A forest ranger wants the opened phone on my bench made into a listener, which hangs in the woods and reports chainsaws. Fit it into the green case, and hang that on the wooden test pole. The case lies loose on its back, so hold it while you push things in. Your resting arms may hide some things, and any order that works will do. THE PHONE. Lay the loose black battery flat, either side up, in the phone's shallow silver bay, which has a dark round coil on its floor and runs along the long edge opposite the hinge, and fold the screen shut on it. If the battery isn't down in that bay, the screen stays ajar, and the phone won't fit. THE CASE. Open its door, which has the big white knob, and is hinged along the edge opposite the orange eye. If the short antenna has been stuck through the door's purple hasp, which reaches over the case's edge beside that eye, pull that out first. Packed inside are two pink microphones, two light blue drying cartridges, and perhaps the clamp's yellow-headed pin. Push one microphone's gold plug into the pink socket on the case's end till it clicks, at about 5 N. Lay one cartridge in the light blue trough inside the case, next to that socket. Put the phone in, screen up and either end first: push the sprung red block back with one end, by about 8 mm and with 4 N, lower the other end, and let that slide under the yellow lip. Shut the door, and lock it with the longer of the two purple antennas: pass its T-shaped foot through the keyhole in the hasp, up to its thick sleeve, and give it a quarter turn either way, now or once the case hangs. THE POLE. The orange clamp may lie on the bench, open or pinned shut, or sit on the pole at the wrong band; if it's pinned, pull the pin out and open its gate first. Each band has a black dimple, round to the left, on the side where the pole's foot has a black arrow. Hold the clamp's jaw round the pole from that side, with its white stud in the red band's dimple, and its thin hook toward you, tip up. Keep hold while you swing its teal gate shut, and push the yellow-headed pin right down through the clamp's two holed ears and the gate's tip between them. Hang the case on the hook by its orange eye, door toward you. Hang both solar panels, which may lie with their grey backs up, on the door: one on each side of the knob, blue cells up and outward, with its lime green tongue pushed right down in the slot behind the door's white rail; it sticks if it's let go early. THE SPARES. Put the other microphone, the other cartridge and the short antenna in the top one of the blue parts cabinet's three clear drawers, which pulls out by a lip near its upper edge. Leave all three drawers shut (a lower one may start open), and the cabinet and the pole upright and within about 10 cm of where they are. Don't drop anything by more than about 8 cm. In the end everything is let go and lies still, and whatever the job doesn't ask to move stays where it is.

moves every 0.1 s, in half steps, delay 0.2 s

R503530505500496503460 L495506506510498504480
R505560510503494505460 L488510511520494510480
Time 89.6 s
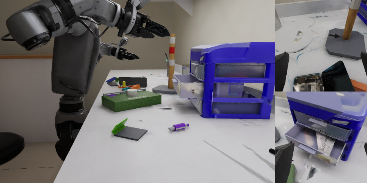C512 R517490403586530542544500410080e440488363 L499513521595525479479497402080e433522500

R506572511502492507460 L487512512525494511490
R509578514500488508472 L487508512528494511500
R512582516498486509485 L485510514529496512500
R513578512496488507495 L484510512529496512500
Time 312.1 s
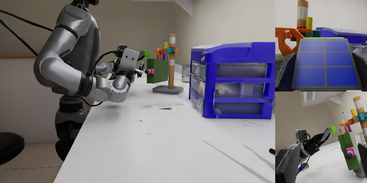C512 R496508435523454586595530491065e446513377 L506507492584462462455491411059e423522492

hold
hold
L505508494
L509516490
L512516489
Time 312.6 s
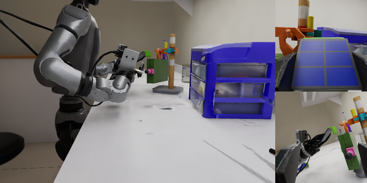C512 R496508435523454586595530491065e446513377 L506507492584462462456491411059e423522492

L512512489
L509510492
L507510495
L503514497
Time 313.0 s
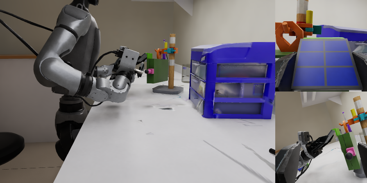C512 R496508435523454586595530491065e446513377 L508509490584462462456491411059e425523491

L500518497
L500520497
L500518497
L500516497
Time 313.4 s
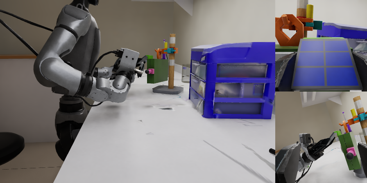C512 R496508435523454586595530491065e446513377 L508513490585462463457491410059e426524489

L498516496
L498516496
L500516497
L500510497
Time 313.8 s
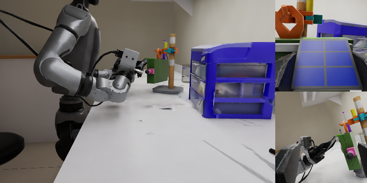C512 R496508435523454586595530491065e446513377 L508515490585462463457491410059e427525489

L500508497
L498506496
L498506496
L498506496
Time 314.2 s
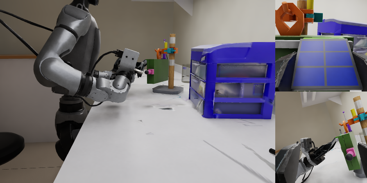C512 R496508435523454586595530491065e446513377 L508516490584461463457492410059e427525488

L500506494
L500506497
L500506497
L500504497
L500504497
hold
L500502497500500500514
L500502500500500500513
L500500500500498500510
L502488507500496494500
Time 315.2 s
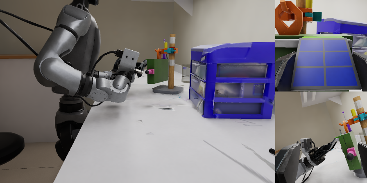C512 R496508435523454586595530491065e446513377 L508518489585463461455490411070e427525488

L500488506
L500490503
L473496516
L446504527
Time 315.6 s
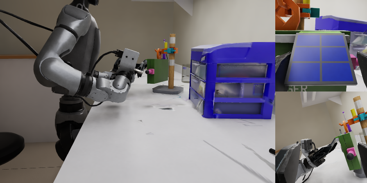C512 R496508435523454586595530491065e446513377 L508518489584462462455491411071e426525488

L456504522
L467500540505490507500
L468500560509480516500
L469498558509480516500
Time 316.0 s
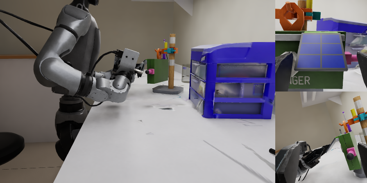C512 R496508435523454586595530491065e446513377 L501518492585462463457491410071e423523488

L472500561508478515500
L469506568508476518500
L471508563508478518500
L470510564508478518500
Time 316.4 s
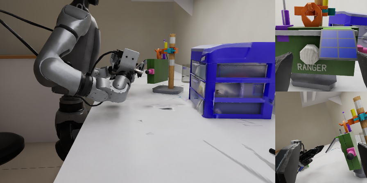C512 R496508435523454586595530491065e446513377 L495519504593474473471492405071e416518490

L464516570505476521500
L468516563507478519500
L466522566505476521500
L462526570504474525500
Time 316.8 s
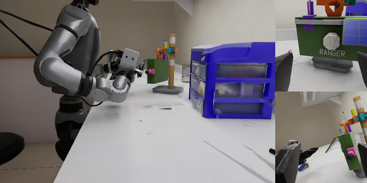C512 R496508435523454586595530491065e446513377 L490521513597484483482494402071e412514491

L464526564504478522500
L461526565501478523500
L454528569503476524500
L457526563501476523500
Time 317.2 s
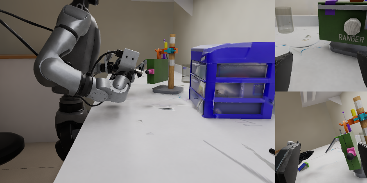C512 R496508435523454586595530491065e446513377 L485525522600496495494494400071e409511492

L454526564501476523500
L449530567500474527500
L451526561500478524500
L448524561500478524500
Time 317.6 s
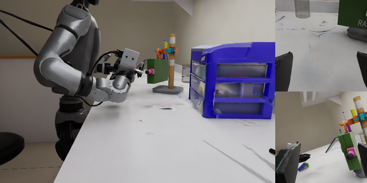C512 R496508435523454586595530491065e446513377 L478531533599512509509494401071e407508493

L440526564500474527500
L445524558500476524500
L441522557500476524500
L439520556498478523500
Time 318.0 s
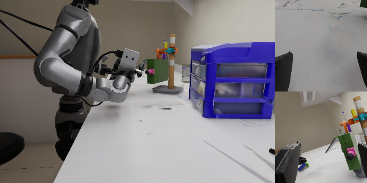C512 R496508435523454586595530491065e446513377 L470535541595525520522495402071e405505494

L438518555498478523500
L456510541499484516500
L460506536501486514500
L459504533501486514500
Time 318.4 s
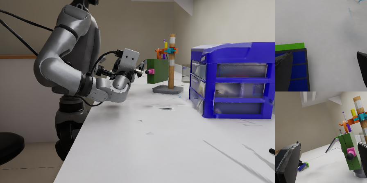C512 R496508435523454586595530491065e446513377 L463539547589536528531496405071e404502495

L459504533501486514500
L462502531501488511500
L466500529501488511500
L467500525500490508500
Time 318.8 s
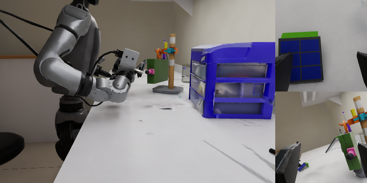C512 R496508435523454586595530491065e446513377 L459541550586541531535497406071e404501496

L470498524500490508500
L470498524500490508500
L470498524502490510500
L473498521502492507500
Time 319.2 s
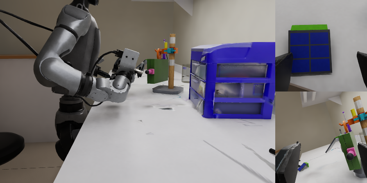C512 R496508435523454586595530491065e446513377 L456542552583544533539497408071e404500497

L478494518503494505500
L481494515504494504500
L484492515503496503500
L484492515503496503500
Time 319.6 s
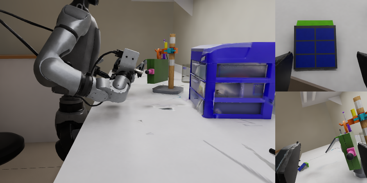C512 R496508435523454586595530491065e446513377 L455542553581546535541498409071e404500497

L484492515503496503500
L488494511
L492496506
L495498503
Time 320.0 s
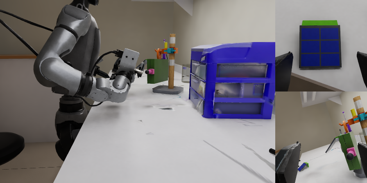C512 R496508435523454586595530491065e446513377 L453542555580547537542499409071e404499497

hold
hold
hold
hold
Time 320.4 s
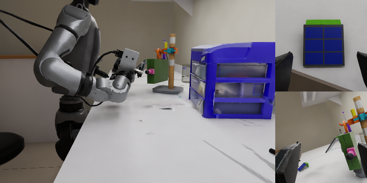C512 R496508435523454586595530491065e446513377 L453541555580547538543500410071e404499497

L514510505
L526516510
L529522510
L520526507499502504500
L514524505
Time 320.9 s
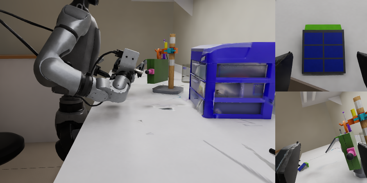C512 R496508435523454586595530491065e446513377 L456542557581546537542499409071e405501499

L513520504
L514518502
L513516501
L511516499
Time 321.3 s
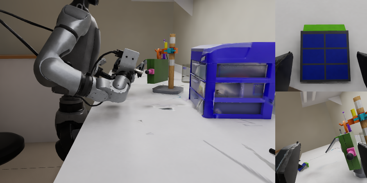C512 R496508435523454586595530491065e446513377 L458545558580547537542499409071e407502500

L513516501
L513514501
L508510500
L505506497
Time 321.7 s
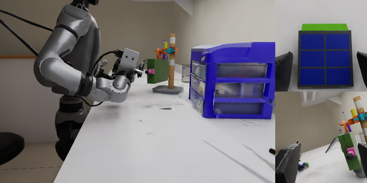C512 R496508435523454586595530491065e446513377 L460547558580547537542499409071e409504501

L508504497
L508504497
L505502497500502500460
L503500497500502500460
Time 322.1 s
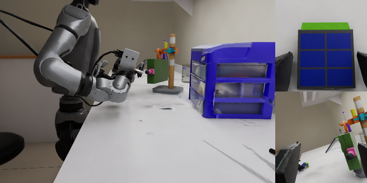C512 R496508435523454586595530491065e446513377 L460548558580547537542499409071e409504502

L501500499500502500460
L501500499500502500460
L501500501501500499460
hold
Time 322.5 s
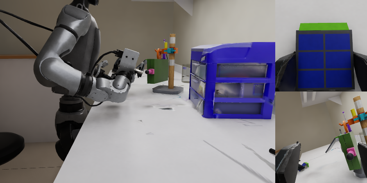C512 R496508435523454586595530491065e446513377 L460548558580547537542500409059e410504502

hold
hold
hold
L499486499
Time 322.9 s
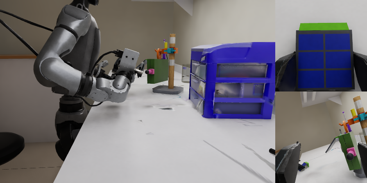C512 R496508435523454586595530491065e446513377 L461548559580547537542500409059e409504502

L499472499
L501458499
L504450501
L529450486501508490490
L552452472505516483490
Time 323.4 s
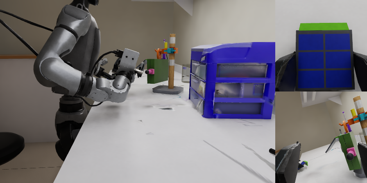C512 R496508435523454586595530491065e446513377 L460544558580548536541500409059e408502501

L566452462506520478490
L545466473503514484490
L553456464503518481490
L571442451504526477490
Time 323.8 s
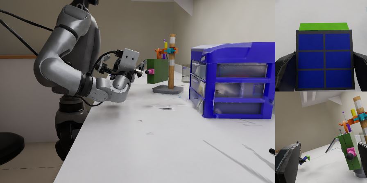C512 R496508435523454586595530491065e446513377 L467537554586541530533499406059e407500501

L586426437506536473490
L588420434504540474490
L584422433503544479490
L582422432500544482490
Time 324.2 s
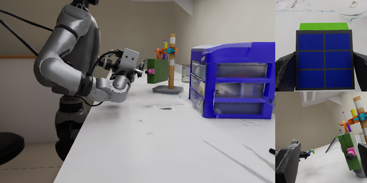C512 R496508435523454586595530491065e446513377 L479528546594529517518499402059e408500503

L573438436499540489490
L565450442497534495490
L557460449497530497490
L559468448494530500490
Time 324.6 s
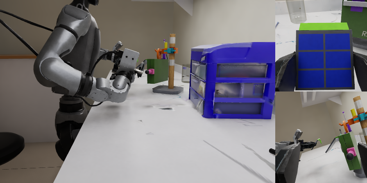C512 R496508435523454586595530491065e446513377 L493516535597521492492500400059e413499509

L562476448495530503490
L560484451496528504490
L539492471496516504490
L534498477496512504490
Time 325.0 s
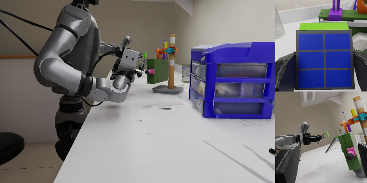C512 R496508435523454586595530491065e446513377 L506511524593522471471499404059e421496516

L533498478496512504490
L536498478496512504490
L529500483496508504490
L523500486497506503490
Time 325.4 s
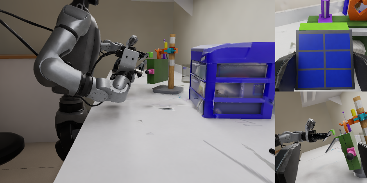C512 R496508435523454586595530491065e446513377 L512511520590525463463497407059e427495519

L519498488497506503490
L516494491497506500490
L518492492497504500490
L518492492499504499490
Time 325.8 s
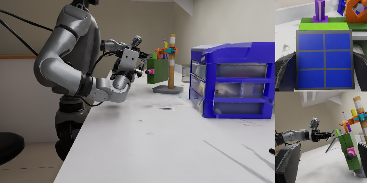C512 R496508435523454586595530491065e446513377 L515512518587527459459495409059e431494521

L518492492500506500490
L512494495
L508492497
L504492498
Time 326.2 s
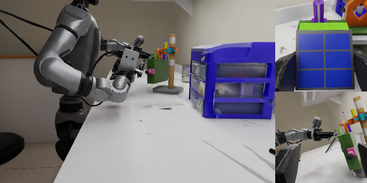C512 R496508435523454586595530491065e446513377 L517512516586528457457494410059e433494522

L506488500
L506486500
L506486500
L503490500
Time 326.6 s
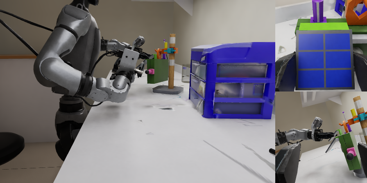C512 R496508435523454586595530491065e446513377 L517512516586528457457493410059e434494522

L503492500
L501494501
L501496501
hold
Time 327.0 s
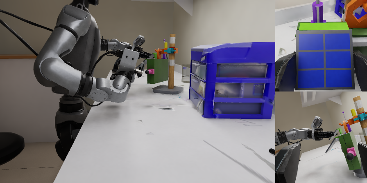C512 R496508435523454586595530491065e446513377 L518511516586527456456494410059e434493522

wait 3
L507506495
L512512492
L514518491
L509520492
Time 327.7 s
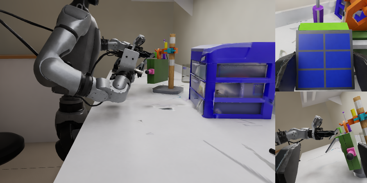C512 R496508435523454586595530491065e446513377 L519511515586526455455494411059e435494522

L505520494
L503518497
L501522499
L500526500
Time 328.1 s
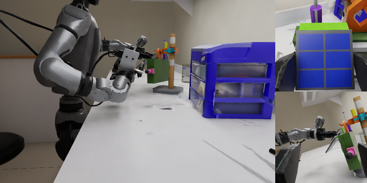C512 R496508435523454586595530491065e446513377 L520512514586526455455494411059e436495522

L499530499
L497528497
L497524497
L497524497
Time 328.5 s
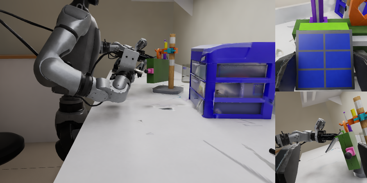C512 R496508435523454586595530491065e446513377 L521516514586526456456493410059e437497522

L499524499500498500490
L499522499
L499516499
L500512497
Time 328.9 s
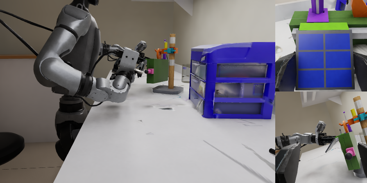C512 R496508435523454586595530491065e446513377 L520519514586526456457493410059e436498521

L500508497
L498508496
L498508496
L497508497
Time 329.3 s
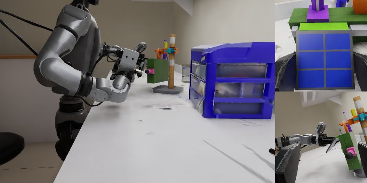C512 R496508435523454586595530491065e446513377 L520520514586526457457493410059e436499521

L497508497
L499506499
L499506499
L499506499
hold
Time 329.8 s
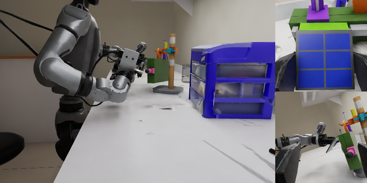C512 R496508435523454586595530491065e446513377 L520520514586526456456494410059e436499521

hold
hold
hold
hold
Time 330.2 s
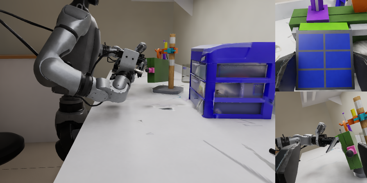C512 R496508435523454586595530491065e446513377 L520520514586526456456494410059e436500520

L500504500492502500490
L501508499484504499490
L503506500487502499490
L500504503493500499490
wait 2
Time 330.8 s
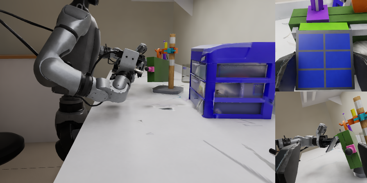C512 R496508435523454586595530491065e446513377 L521521513585523453454489412059e438501520

hold
hold
L502502504
L503502505497502500490
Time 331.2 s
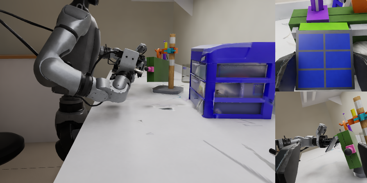C512 R496508435523454586595530491065e446513377 L520521513585522453454489412059e438501520

L503500503
hold
L499502501500500500514
L500500503500500500513
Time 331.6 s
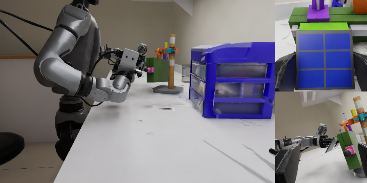C512 R496508435523454586595530491065e446513377 L521521513585521451453487413059e439502520

L501500501501500499510
L503488497
L503488497502502494500
L503490497
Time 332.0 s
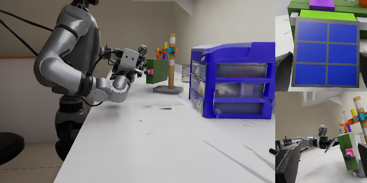C512 R496508435523454586595530491065e446513377 L521523515585523453455486412071e438502520

L503492497
L501494499
L477482511
L456474525
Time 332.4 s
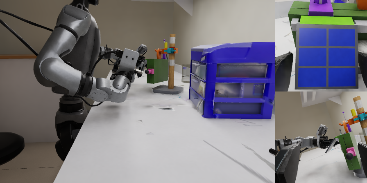C512 R496508435523454586595530491065e446513377 L521522514585522453455487412071e438501520

L457468524
L467464522
L470468519
L470476519
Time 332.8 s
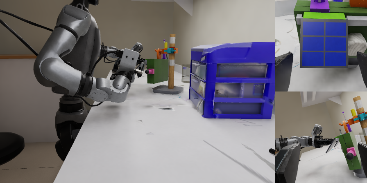C512 R496508435523454586595530491065e446513377 L514519518585523453455488412071e433498520

L475478516
L481482512
L485486511
L486488509
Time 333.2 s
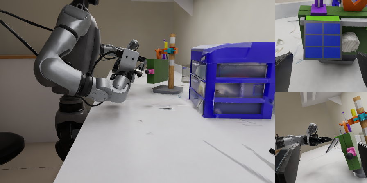C512 R496508435523454586595530491065e446513377 L509515521585522453454488412071e429496520

L486490509
L485490511
L485492511
L491494508
